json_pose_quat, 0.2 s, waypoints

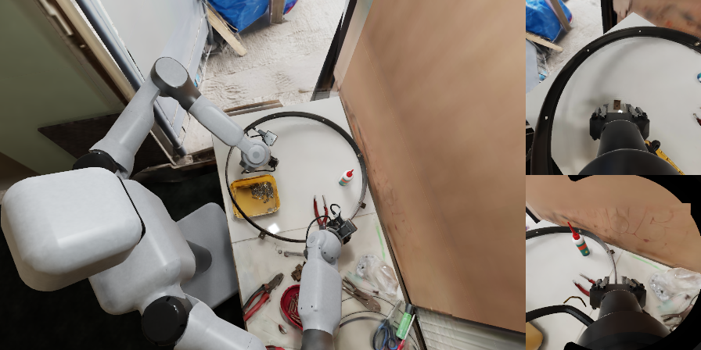R 579 -258 73, 54 5 -84, 8 -100 -1, 35. L 504 132 22, 32 13 -94, 40 -92 0, 47. Camera 236 -246 1249, 16 26 -95, 84 -54 -1
{"right": {"position": [0.579, -0.258, 0.073], "rotation": [0.017, -0.959, -0.036, -0.282], "gripper": 0.035}, "left": {"position": [0.504, 0.132, 0.022], "rotation": [0.033, -0.964, -0.200, -0.171], "gripper": 0.047}}

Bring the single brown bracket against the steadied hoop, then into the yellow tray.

{"right": {"position": [0.580, -0.258, 0.068], "rotation": [0.018, -0.959, -0.038, -0.281], "gripper": 0.034}, "left": {"position": [0.505, 0.131, 0.015], "rotation": [0.034, -0.965, -0.196, -0.171], "gripper": 0.046}}
